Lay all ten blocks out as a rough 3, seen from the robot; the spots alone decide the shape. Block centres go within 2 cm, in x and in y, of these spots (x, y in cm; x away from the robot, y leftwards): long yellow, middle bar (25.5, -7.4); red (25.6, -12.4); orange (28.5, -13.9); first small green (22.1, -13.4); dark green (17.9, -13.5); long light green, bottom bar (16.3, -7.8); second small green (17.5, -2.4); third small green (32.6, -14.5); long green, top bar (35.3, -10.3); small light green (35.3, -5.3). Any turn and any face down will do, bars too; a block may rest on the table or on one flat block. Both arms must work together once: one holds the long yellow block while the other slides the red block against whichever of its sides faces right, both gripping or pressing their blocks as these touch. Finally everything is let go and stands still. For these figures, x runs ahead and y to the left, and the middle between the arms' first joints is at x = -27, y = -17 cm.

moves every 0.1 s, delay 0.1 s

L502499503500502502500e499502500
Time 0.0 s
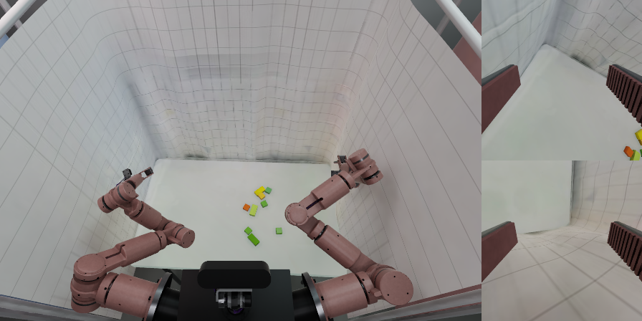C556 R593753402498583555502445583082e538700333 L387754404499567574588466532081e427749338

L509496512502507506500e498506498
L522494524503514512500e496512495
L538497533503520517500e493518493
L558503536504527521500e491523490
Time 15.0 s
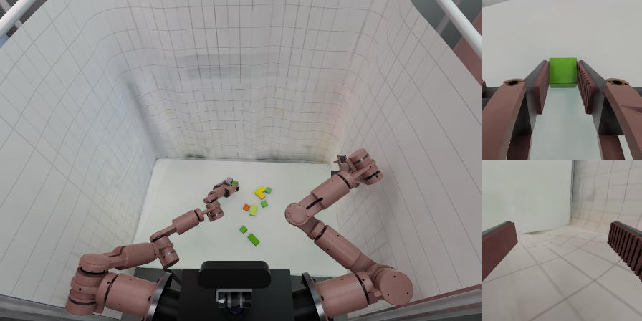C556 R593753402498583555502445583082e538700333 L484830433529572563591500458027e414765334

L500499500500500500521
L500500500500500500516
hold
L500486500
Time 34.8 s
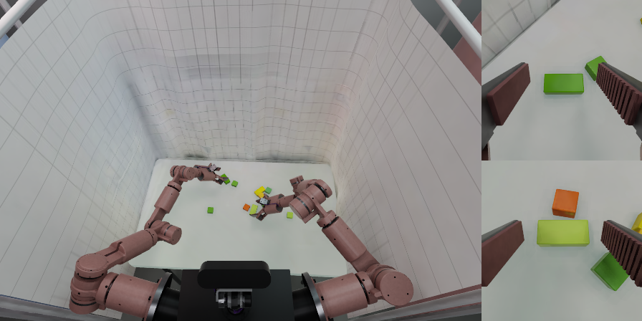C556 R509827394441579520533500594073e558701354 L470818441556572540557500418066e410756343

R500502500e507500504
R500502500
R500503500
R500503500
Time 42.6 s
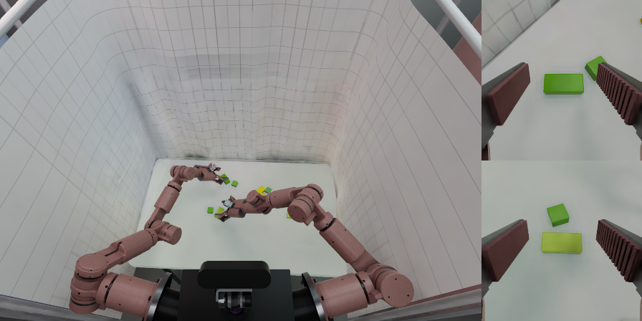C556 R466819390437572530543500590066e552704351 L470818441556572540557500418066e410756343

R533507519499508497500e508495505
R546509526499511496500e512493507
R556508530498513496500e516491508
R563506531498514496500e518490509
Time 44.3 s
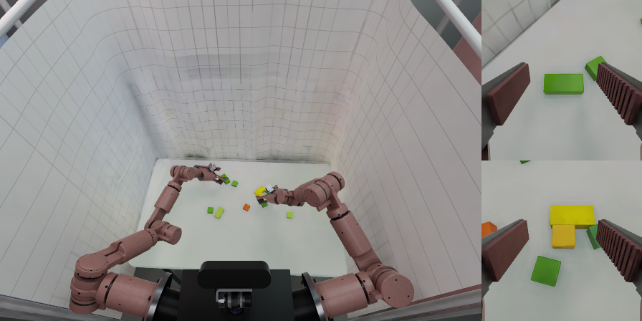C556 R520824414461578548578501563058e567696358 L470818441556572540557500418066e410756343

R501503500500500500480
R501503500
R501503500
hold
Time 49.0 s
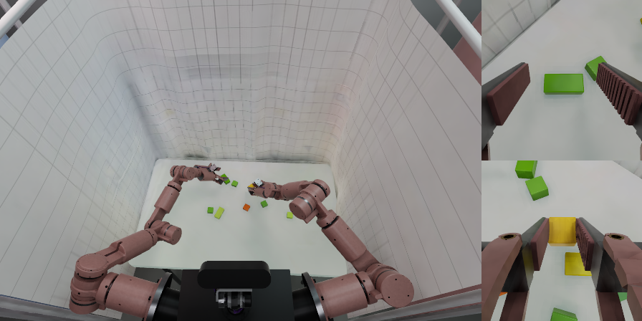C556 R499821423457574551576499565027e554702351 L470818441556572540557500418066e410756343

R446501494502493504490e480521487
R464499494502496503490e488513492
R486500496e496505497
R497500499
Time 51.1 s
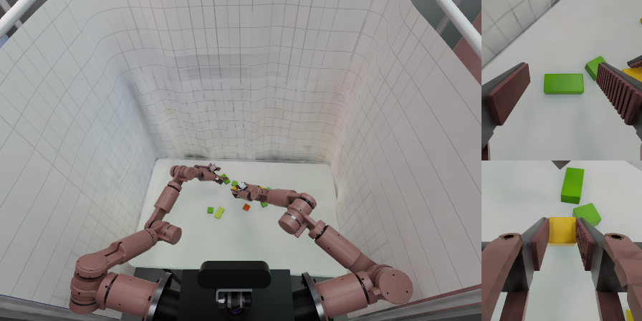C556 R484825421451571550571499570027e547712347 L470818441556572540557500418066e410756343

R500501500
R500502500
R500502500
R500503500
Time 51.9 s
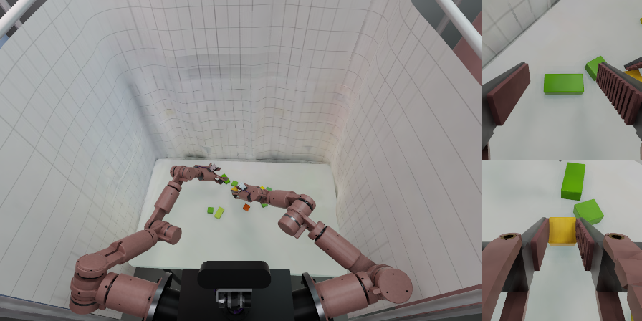C556 R484826421451571550571500570027e547714347 L470818441556572540557500418066e410756343

R500502500
R500503500
R500503500
R500502500
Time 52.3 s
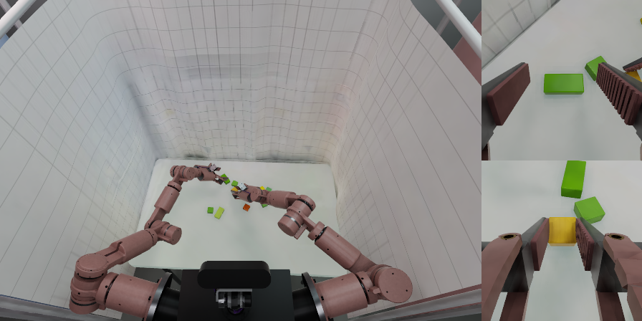C556 R484827421451571550571500570027e547715347 L470818441556572540557500418066e410756343

R500502500
R500502500
R500503500
R500503500
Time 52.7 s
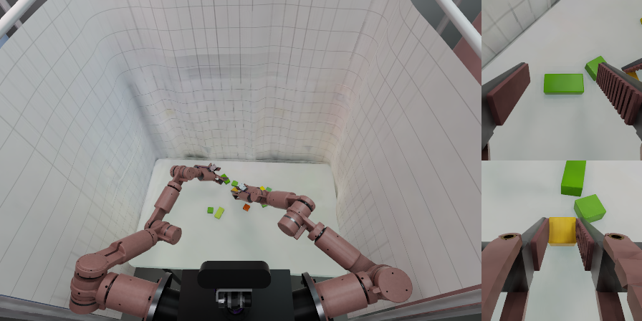C556 R484828421451571550571500570027e547716347 L470818441556572540557500418066e410756343

R500503500
R500502500
R500502500
hold
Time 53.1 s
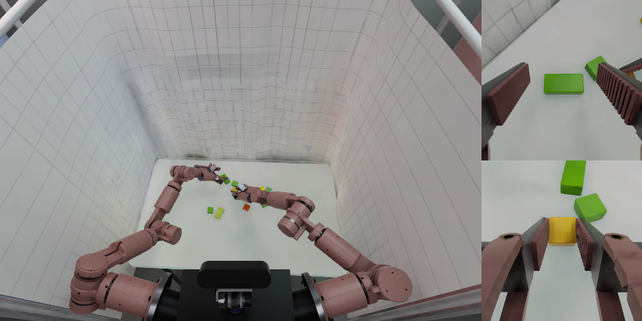C556 R484829422451571550571500570027e547717346 L470818441556572540557500418066e410756343

hold
R500500500
hold
hold
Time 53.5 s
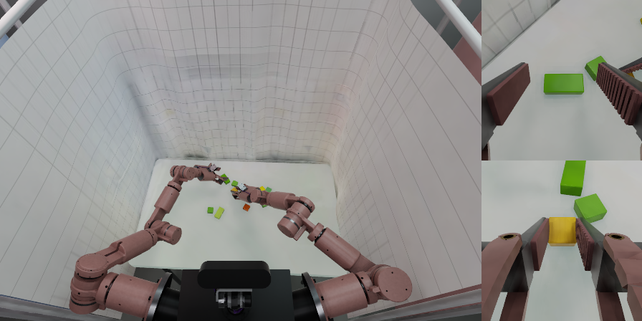C556 R484829422451571550572500570027e546717346 L470818441556572540557500418066e410756343

hold
R500500500500500500522
R500500500500500500522
R500500500500500500517
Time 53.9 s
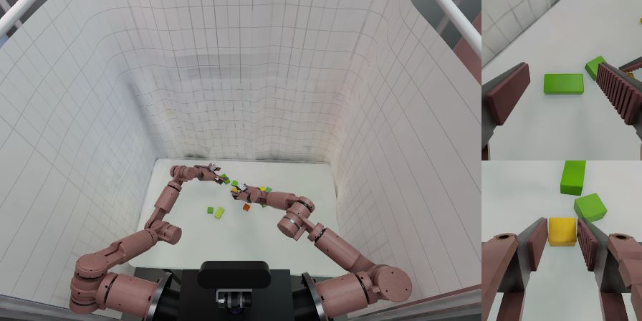C556 R484829422451571550572500570045e546717346 L470818441556572540557500418066e410756343

hold
R500483500
R500467500
R516461514
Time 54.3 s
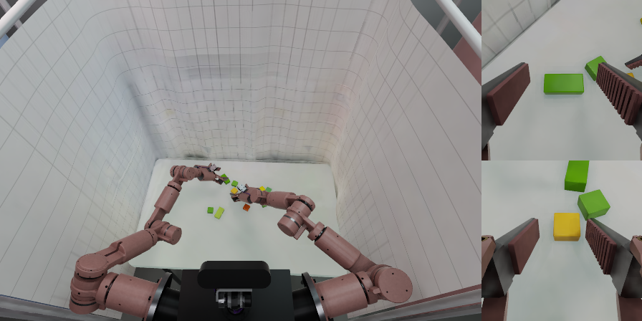C556 R484824420451572549571500571047e549711348 L470818441556572540557500418066e410756343

R534466524
R541467528
R541467528
R541467528
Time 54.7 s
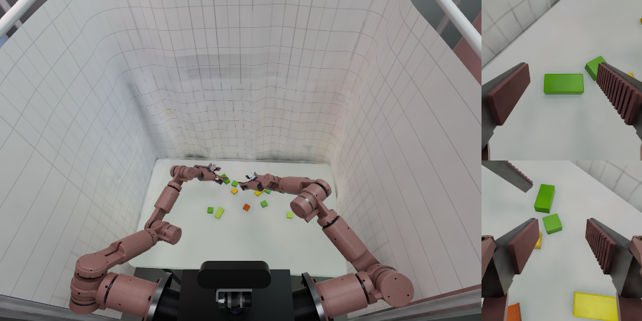C556 R497812429451571550571500570047e559699354 L470818441556572540557500418066e410756343

R541467528
R541467528
R542467528
R524481517
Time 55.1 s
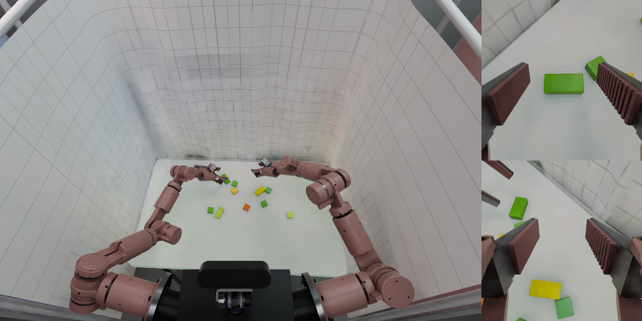C556 R514798440451572549571500571047e571691358 L470818441556572540557500418066e410756343

R507494506
hold
hold
hold
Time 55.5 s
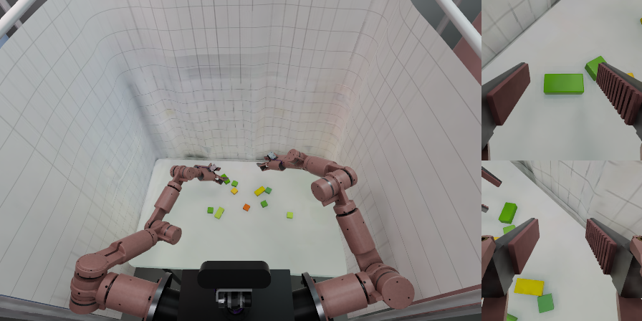C556 R519794444451571551571499570047e575688358 L470818441556572540557500418066e410756343

L501501500e500501499
L504504499500499501500e500502499
L508507499500497502500e501504497
L513509497501497503500e502505496
L520510495501497503500e503506495
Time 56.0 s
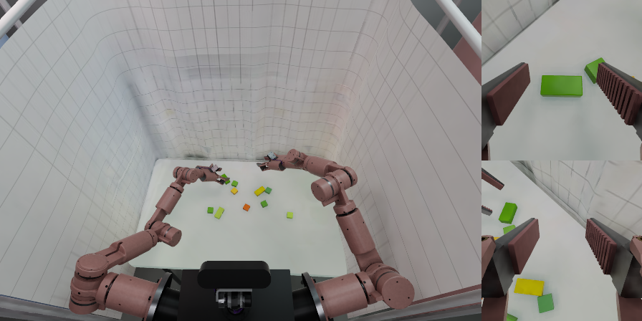C556 R519794444451571551571499570047e575688358 L473820440553574542561502420066e411757342

L526510492501496502500e504506495
L532509488502497501500e505507493
L539508483503499500500e506508492
L544506479503500498500e506507492
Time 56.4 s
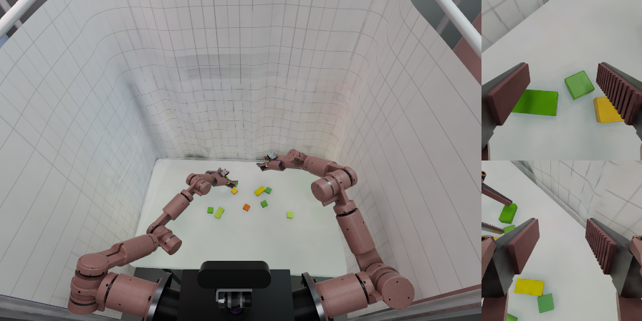C556 R519794444451571551571499570047e575688358 L484822437550573546565504424066e412759340

L546504475502501497500e506507492
L546503471502502496500e506506493
L544502470502502495500e505506493
L537502471500503496500e505505493
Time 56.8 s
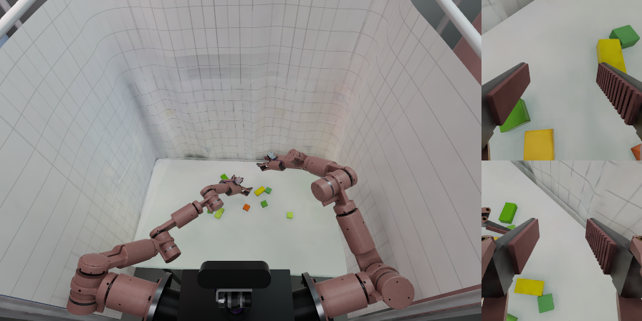C556 R519794444451571551571499570047e575688358 L505824425555568549565502424066e415762337

L528501476500503497500e504503495
L517500485e502502497
L506502494e500501499
L502501499
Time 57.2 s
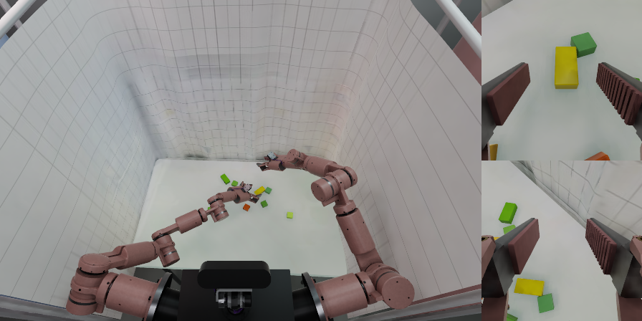C556 R519794444451571551571499570047e575688358 L513824419558566547563501422066e416763336

hold
hold
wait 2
L500506500e501500499
L501516500e504499498
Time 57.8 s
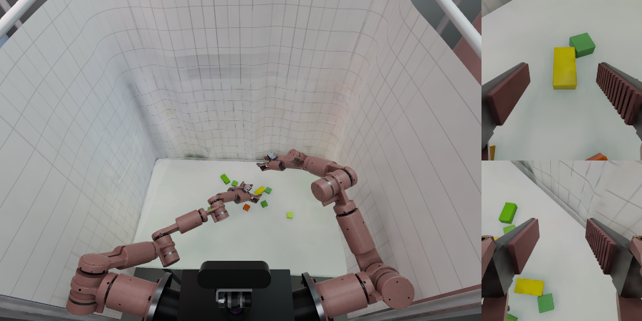C556 R519794444451571551571499570047e575688358 L513825419558566547563501422066e416763336

L501518499e505499498
L500509499e502500499
L500502499
hold
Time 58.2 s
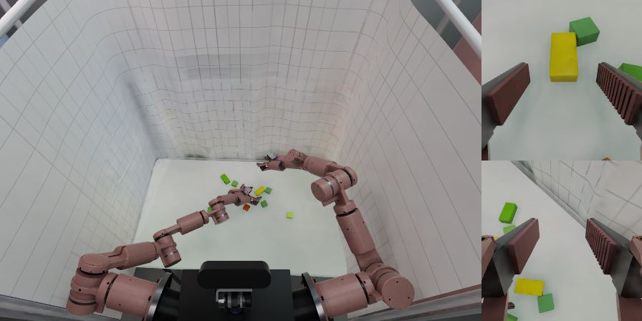C556 R519794444451571551571499570047e575688358 L514830419558566547563501422066e418762335

hold
hold
hold
L500500500500500499460
L500500500500500499460
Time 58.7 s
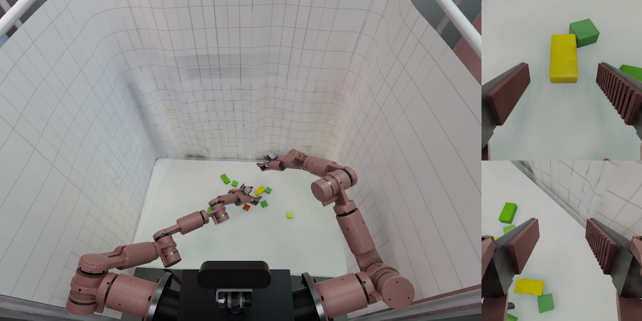C556 R519794444451571551571499570047e575688358 L514829419558566547563501422061e418762335

L500500500500500500462
L500500500500500500481
L500500501500500500491
L500500500500500500491
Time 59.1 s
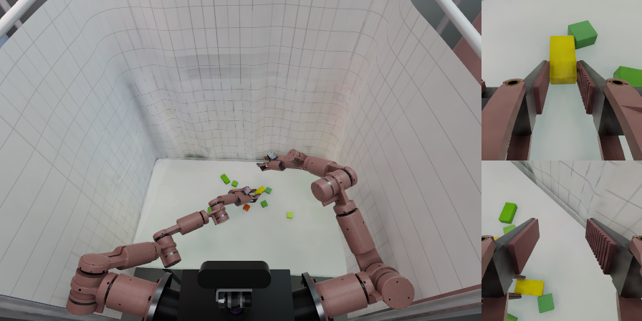C556 R519794444451571551571499570047e575688358 L514829418558566547562501422027e418763335

L500499500500500500491e495498506
Le495498507
L499487501
L500473500
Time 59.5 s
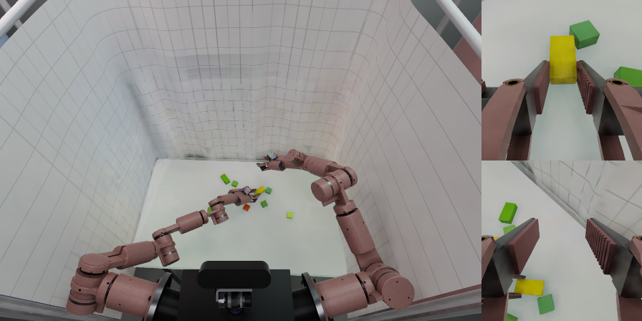C556 R519794444451571551571499570047e575688358 L514827419558566547563500422027e415764335

L481468496501492499490
L460469491501484499490
L453474486500482499490
L456472485500482498490e484521479
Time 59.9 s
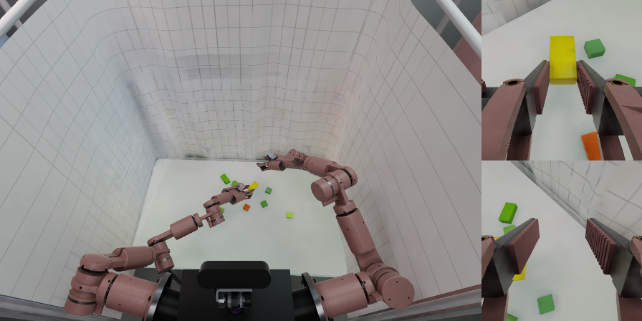C556 R519794444451571551571499570047e575688358 L502815417550565557574501433027e410770331

L478484489500490498490e490510491
L499497493
L504501495
L505500496
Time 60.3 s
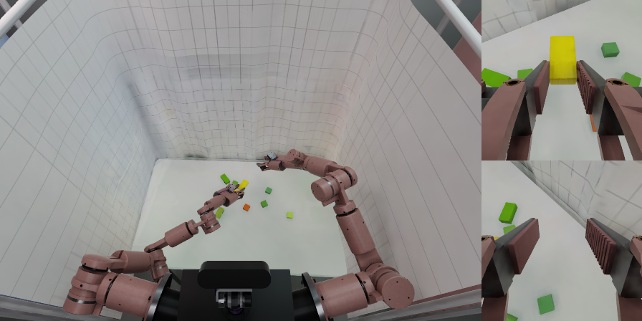C556 R519794444451571551571499570047e575688358 L493809415543565563582500443027e407775325

L505500496
L505500496
L503500497
L502500499
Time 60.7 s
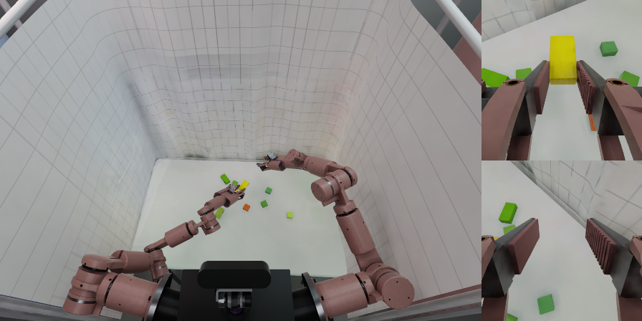C556 R519794444451571551571499570047e575688358 L493809415543564563582501443027e407775326

hold
hold
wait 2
L496504498e498503496
L483513493498501499490e492512482
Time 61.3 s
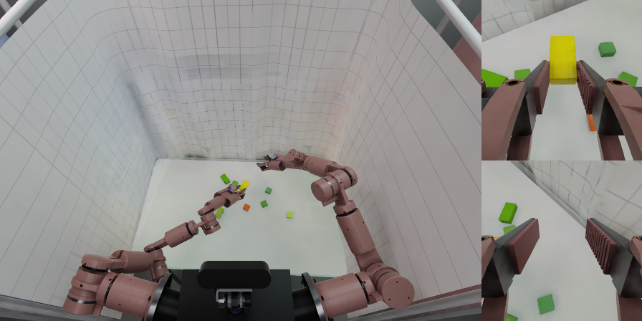C556 R519794444451571551571499570047e575688358 L494809414544564563582500443027e405777323

L465523488497502499490e484521466
L448530487e479525454
L438531488500499500490e478522449
L440526489501497501490e481516454
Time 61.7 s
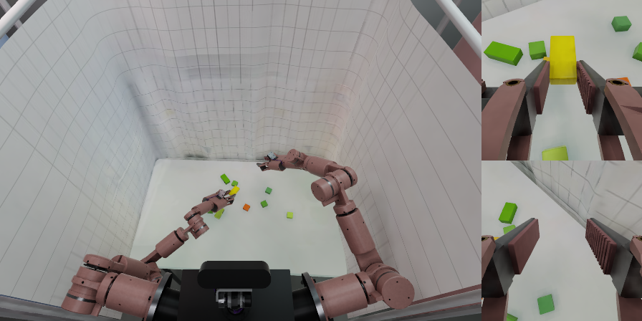C556 R519794444451571551571499570047e575688358 L478818410546565561580499441027e401783312

L458518492500497501490e488509469
L483508496e495503487
L496502499
hold
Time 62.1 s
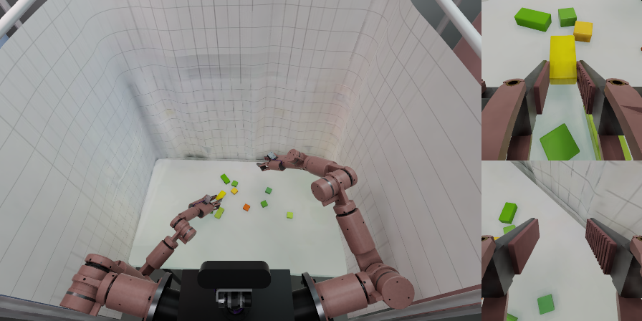C556 R519794444451571551571499570047e575688358 L463824408543565563582500443027e396787301

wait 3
L500501500
L500502500
L500502500
L500502500
L500503500
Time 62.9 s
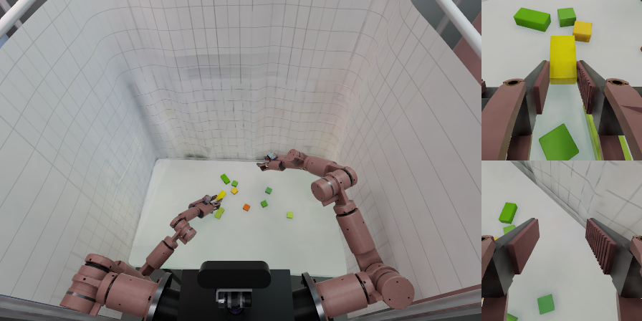C556 R519794444451571551571499570047e575688358 L464824408544565563582500443027e396787301

hold
L500502500
L500502500
L500502500
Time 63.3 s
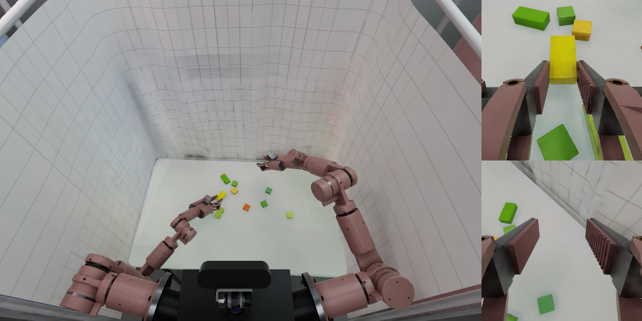C556 R519794444451571551571499570047e575688358 L464825408544565563582500443027e396787300

L500503500
L500503500
L500503500
L500503500
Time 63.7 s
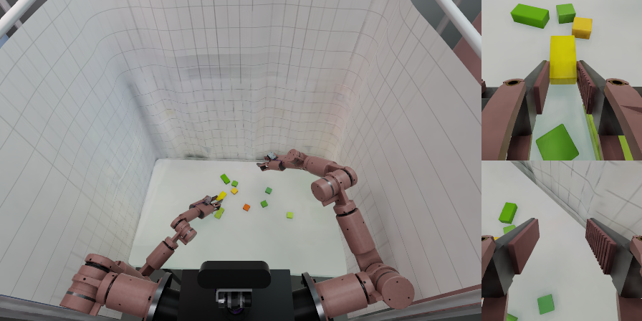C556 R519794444451571551571499570047e575688358 L464826408544565563582500443027e396787300

L500502500
L500502500
L500503500
L500503500
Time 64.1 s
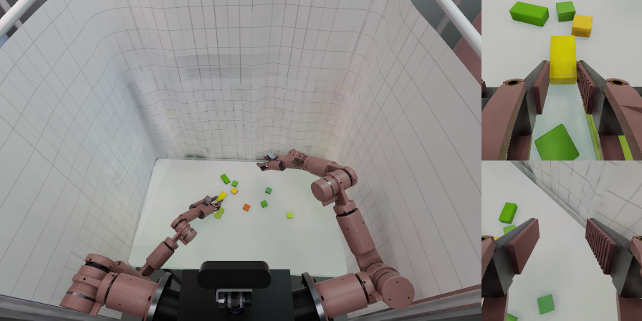C556 R519794444451571551571499570047e575688358 L464827408544565562582500442027e396787300

L500503500
L500503500
L500503500
L500502500
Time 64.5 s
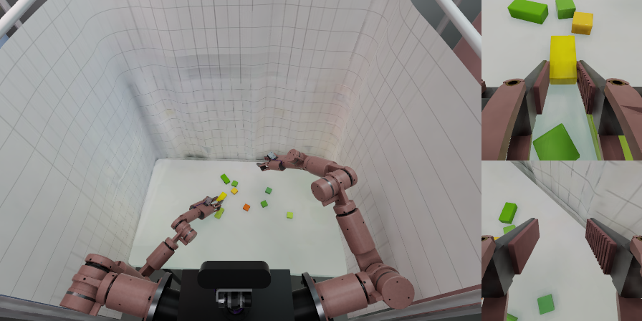C556 R519794444451571551571499570047e575688358 L464828408544565562582500442027e396787300

L500502500
L500502500
L500503500e495500501
L500503500
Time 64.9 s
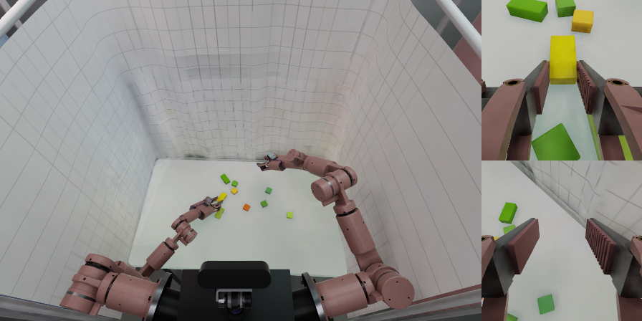C556 R519794444451571551571499570047e575688358 L464829408544565562582500443027e395787300

L500503500
L500503500
L500503500
L500500500
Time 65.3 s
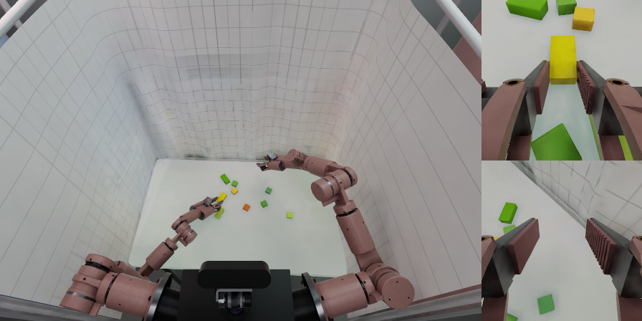C556 R519794444451571551571499570047e575688358 L464829408544564563582500443027e394787300

L500500500
hold
hold
R496513489499498499500e498503501
R484542458497494495500e494511502
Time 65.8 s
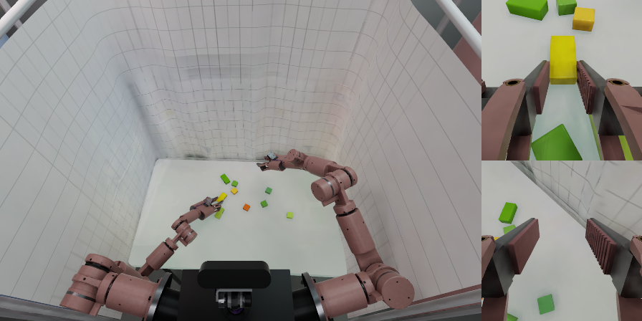C556 R519795443451571550571499571047e574689358 L464830408544564563582500443027e394787300

R470566422495488493500e489519503
R458568398495482494500e487524503
R460553401495483497500e488523502
R471529430497487500500e491515500
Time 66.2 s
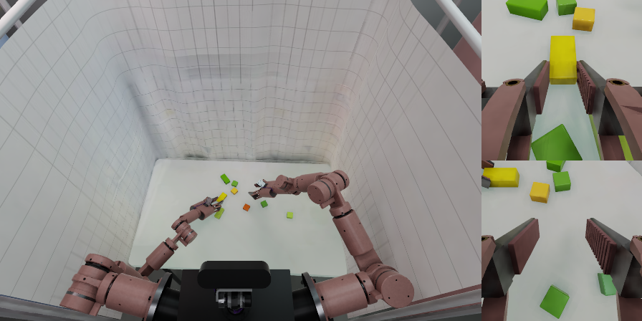C556 R503822406448578534554499584047e570696359 L464830408544564563582500443027e394787300

R487510471499494501500e496506500
R497502494
hold
hold
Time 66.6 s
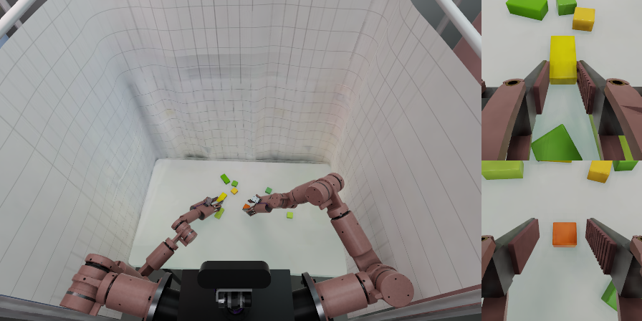C556 R499825397446578530549500587047e568700359 L464830408544564563582500443027e394787300

hold
R500505500e499505500
R500516501e499515501
R501518500e499517502
R501510499e500509501
R500502500
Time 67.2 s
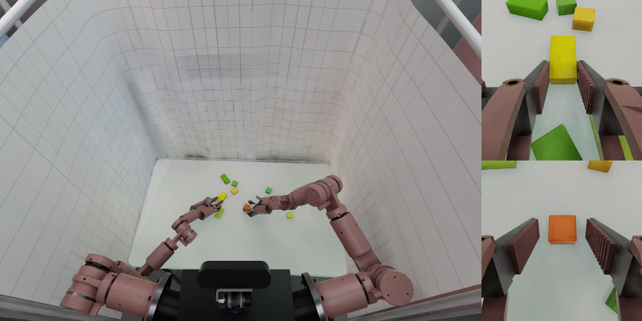C556 R500830398446578530549501587047e568704360 L464830408544564563582500443027e394787300

hold
hold
hold
R500500500500501500469
R500500500500501500469
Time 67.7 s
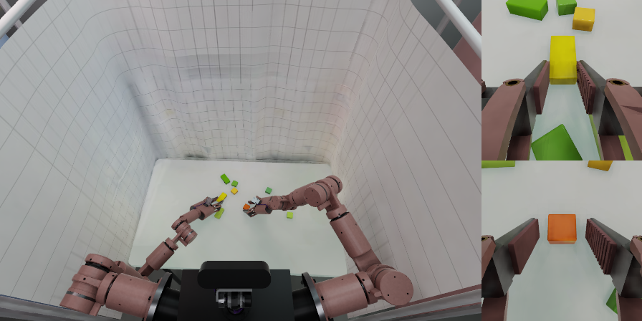C556 R500830398446578531549500587038e568704360 L464830408544564563582500443027e394787300

R500500499500500500479
R500500500500500500491
R500482500500500500491
R500463500500500500491
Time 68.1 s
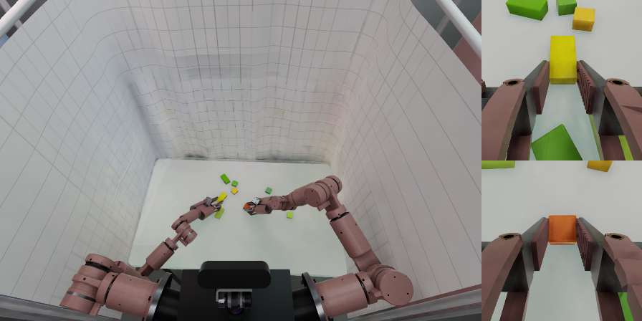C556 R500828398446578531549500587027e568702359 L464830408544564563582500443027e394787300

R500474502
R500493501
hold
hold
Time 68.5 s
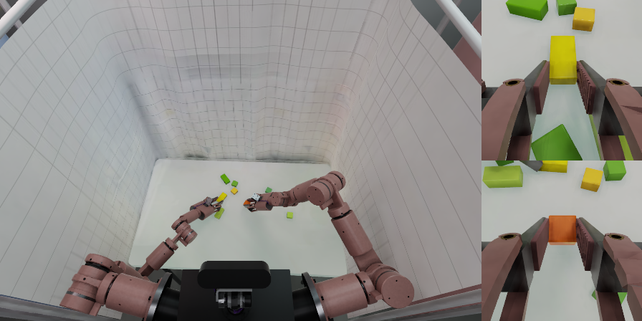C556 R500821398446578531549499587027e567696358 L464830408544564563582500443027e394787300

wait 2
R495501505501502500490e494502498
R483504516502505501490e483511495
R468505525503507503490e473520491
R457505524504508505490e469525488
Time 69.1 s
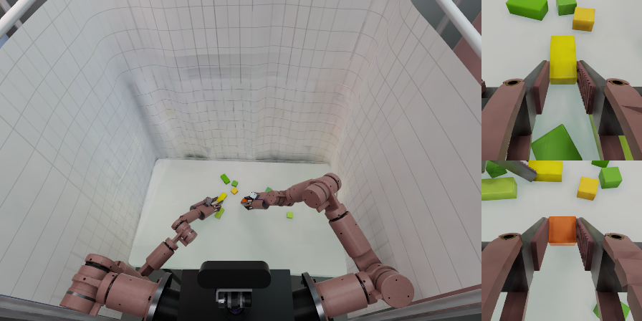C556 R495821403446576535554499584027e564698357 L464830408544564563582500443027e394787300

R456502516503506506490e472524487
R468500507502503505490e482516491
R486500502e493507496
R497501500
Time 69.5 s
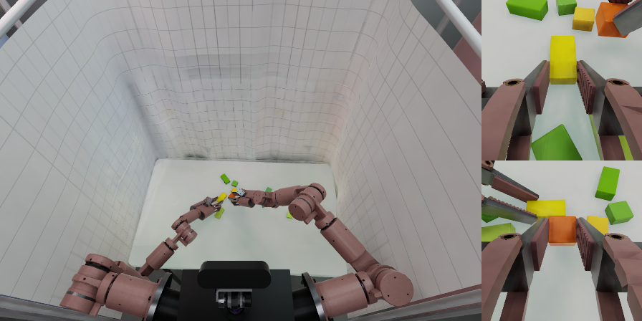C556 R480822409444571542560500580027e554706353 L464830408544564563582500443027e394787300

hold
hold
hold
R500507501e498506499
R500519502e498519499
